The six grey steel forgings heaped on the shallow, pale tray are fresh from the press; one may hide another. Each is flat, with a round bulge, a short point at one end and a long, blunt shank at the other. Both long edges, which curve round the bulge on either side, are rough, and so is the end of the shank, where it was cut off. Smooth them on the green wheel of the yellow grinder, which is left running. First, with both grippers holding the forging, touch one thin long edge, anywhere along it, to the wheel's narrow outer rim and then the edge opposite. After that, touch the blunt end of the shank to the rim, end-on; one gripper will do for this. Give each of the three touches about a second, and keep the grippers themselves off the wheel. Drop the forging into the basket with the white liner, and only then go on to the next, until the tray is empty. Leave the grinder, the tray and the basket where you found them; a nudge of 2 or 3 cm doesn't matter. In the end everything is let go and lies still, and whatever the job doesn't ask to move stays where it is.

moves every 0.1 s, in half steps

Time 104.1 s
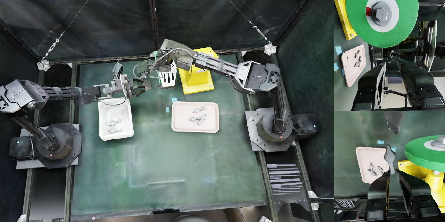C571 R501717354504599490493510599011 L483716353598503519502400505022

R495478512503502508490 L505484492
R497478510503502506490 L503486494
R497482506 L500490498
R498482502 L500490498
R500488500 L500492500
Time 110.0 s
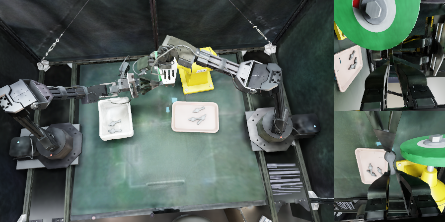C571 R501714355501600492494508599011 L490714353598503517502400506008

R497502510 L499502510
R497504514500500498490 L497504514502500498493
R495504516 L497504516
R494504518 L497504516
R495504516502498500490 L496506518
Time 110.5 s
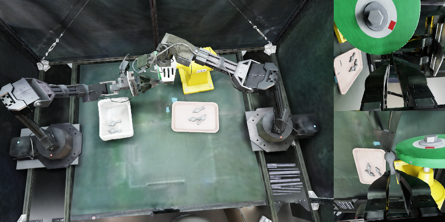C571 R501715358502600492495508600011 L490715355598502517501400506008

R494504518 L497506516
R495506516 L495504514
R495504514 L497502514
R493502511 L497504512
R493502511 L497502512
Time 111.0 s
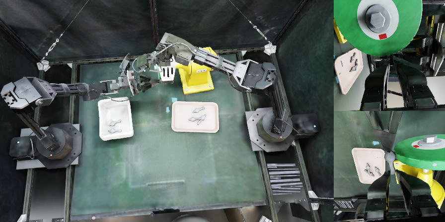C571 R501715359503600491495509599011 L490715356599501516500400506008

R493502511 L497500512
R493502511 L497500512
R493502511 L497498512
R493502511 L497500512
R493502511 L497502512
R493502511 L497502512
R493502511 L497500512
R493502511 L497500512
R493502511 L497500512
R496490498514498505490 L498488498514498501493
R497480486526498506490 L501478484524498504493
R496452498537500509490 L498450496536498505493
R495428508541500510490 L495426508540498506493
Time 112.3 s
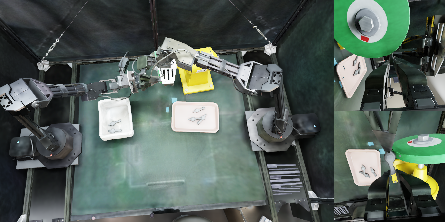C571 R500712359501600506495494600011 L489712356598502517504400492008

R491422527543498510490 L494420526544500506493
R489422549545498510490 L492422547546500506493
R487436555545498510490 L489436553548502504493
R487448551547498510490 L491446551550502505493
R488462541547498510490 L492460541550502507493
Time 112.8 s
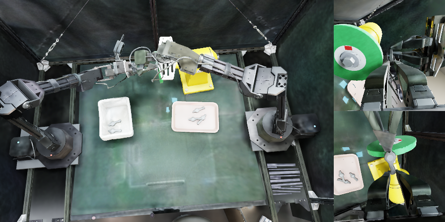C571 R498700370495592538496462592011 L487700367598502518509409460008

R491474533545498510490 L495470534548502506493
R494484526545496508490 L498482526546502506493
R494490522545496508490 L498488522546502506493
R497494516545496508490 L501490516548502506493
R497494516546496506490 L501490514548502506493
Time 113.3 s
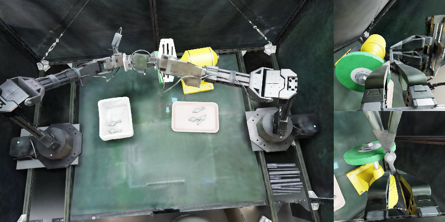C571 R497698376489575566500434575011 L486698373598502518514428432008

R497496514546496506490 L501492512546502506493
R497498512548496506490 L499492512546504506493
R497500512548496506490 L501496510546504506493
R497500512548496504490 L499496510546502504493
R497504508546496504490 L501500506544502504493
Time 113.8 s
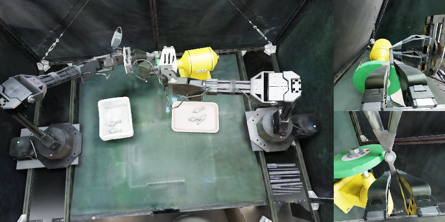C571 R497699379485548586505413549011 L486699376598501518516455412008

R497508508544496502490 L501502506542502504493
R495508506534496501490 L500504504530502505493
R496512504520498498490 L500508502516500501493
R498516502512498497490 L500510498508502501493
R498514500508498497490 L500510498
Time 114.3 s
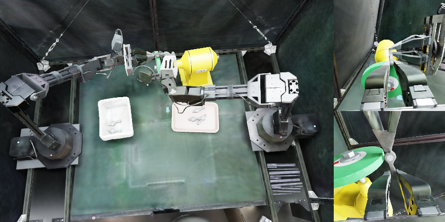C571 R497700381484534593507407535011 L486701377598500517517470406008

R498510500506498497490 L500506498
R498506498504498496490 L500502496
R498506498504498496490
R496506498504498496490
R498506498504498496490
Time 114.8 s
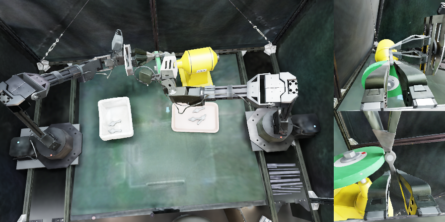C571 R497701381484533593507406534011 L486701377599500517516470406008

R496506498 L500502496
R498506498 L500502496
R498506498 L501500494
R500504498 L500500496
R500504498 L500498496
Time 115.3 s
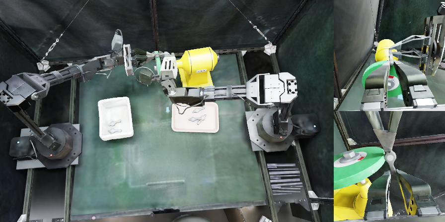C571 R497701381484531594506406533011 L486701377599500517516471406008

R500504498 L500498496
R498504498
R500504498
R500504500
R500494500 L500490498
R500482502 L500478500
R498476502498500500514 L500474500
R500474504498500502514 L502470502
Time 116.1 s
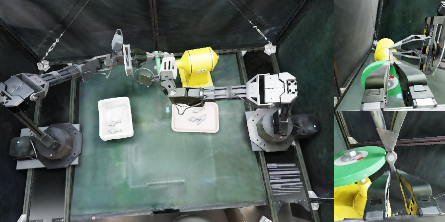C571 R496701380484532593502406533018 L486701376599502516516470406008

R503468486500502504511 L502470504
R509460467501502506500 L497472512
R519460444495502506500 L491472513501498510493
R532462431488502503500 L489468509498500522493
R537470443488502503500 L487464511500500522493
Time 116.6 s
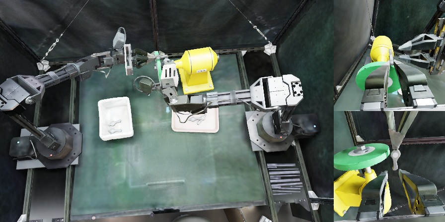C571 R498699369483536592500407537024 L487698374599511512515468406008

R545488452484502501500 L487466511504498522493
R554504455482502498500 L487468509504496524493
R561512451480502498500 L487466507504496526493
R545502468486502501500 L491470509507496517493
R545510474486502501500 L493470507508494517493
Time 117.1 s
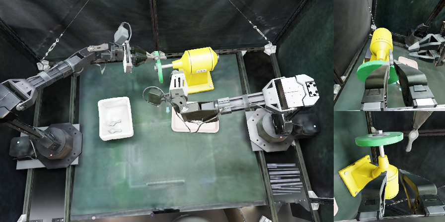C571 R506703358484548586495412547024 L485696372595529511520471406008

R555522475484504499500 L491470505506492521493
R561530467480502498500 L494466499508490525493
R542518476486502501500 L493468507508492517493
R542522480486502501500 L493468507508492517493
R550534480484502499500 L491470505508490519493
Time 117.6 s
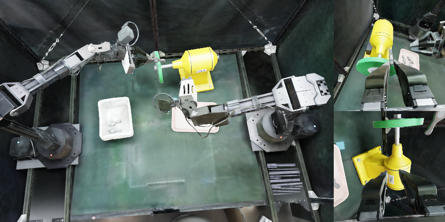C571 R516711352486557581491418557024 L485694369588545514527475407008

R559544475480502498500 L494468501508488523493
R542526484486502501500 L495468506509492515493
R539530488484502501500 L495472508508492519493
R545542488478502498500 L493474505506488525493
R543540490480502498500 L495472506508488523493
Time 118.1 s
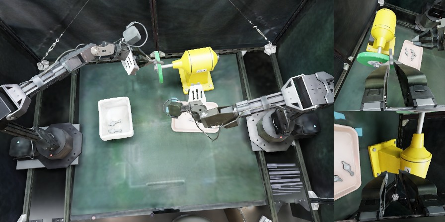C571 R525721347487568572487427567024 L485693365577561518536482409008

R543538494476502496500 L500474500510488527493
R542542498472500493500 L502474502509484531493
R538538501468500493500 L504478500509480535493
R534532501468500493500 L508486501509478537493
R528526501468500493500 L510488503513474535493
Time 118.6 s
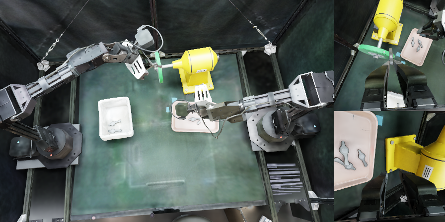C571 R532730345490582556479443580024 L485691360555579528550496413008

R524520500468500493500 L510488505515472534493
R520516500467500493500 L510490505517470530493
R518512502466500495500 L510492503518468528493
R514510501466500495500 L512494505520464524493
R510506501466502497500 L512494505522464520493
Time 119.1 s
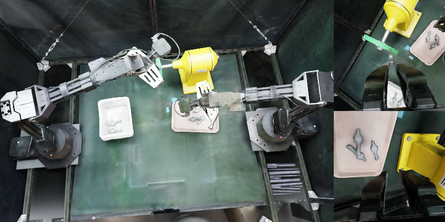C571 R537735343496594534471466589024 L488692357526585545566518427008

R506504501468500497500 L511496507524462518493
R502504502468500499500 L511498509525462516493
R502504500466500499500 L511498511527462513493
R504506502466500497500 L511498513527464509493
R504506500466500497500 L509496515526468504493
